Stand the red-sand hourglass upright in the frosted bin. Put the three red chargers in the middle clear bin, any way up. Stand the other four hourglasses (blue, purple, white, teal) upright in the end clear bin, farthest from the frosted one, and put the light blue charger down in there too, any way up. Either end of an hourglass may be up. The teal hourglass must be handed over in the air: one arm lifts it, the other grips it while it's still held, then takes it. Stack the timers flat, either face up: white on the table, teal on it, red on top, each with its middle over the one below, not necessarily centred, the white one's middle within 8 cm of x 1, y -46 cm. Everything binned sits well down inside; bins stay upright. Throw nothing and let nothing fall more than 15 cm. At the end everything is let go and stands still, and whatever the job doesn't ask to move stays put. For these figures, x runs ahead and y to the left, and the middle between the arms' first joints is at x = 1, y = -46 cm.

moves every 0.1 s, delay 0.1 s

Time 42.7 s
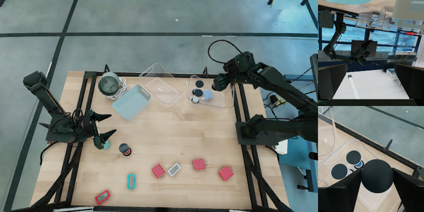C566 R580682375470579553587500549046 L451691319591506541459517589080

R523509497500508500490
R509503499500503500490
hold
hold
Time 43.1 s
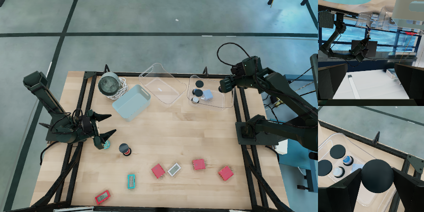C566 R588685374475580555591500540046 L451691319591506541459517589080

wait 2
R499506501
R498522503
R498540503
R499549501
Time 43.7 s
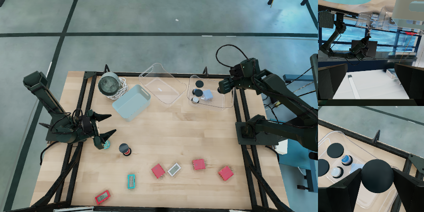C566 R588691375475579556591500540046 L451691319591506541459517589080

R501546498
R502532497
R501514499
R500503500
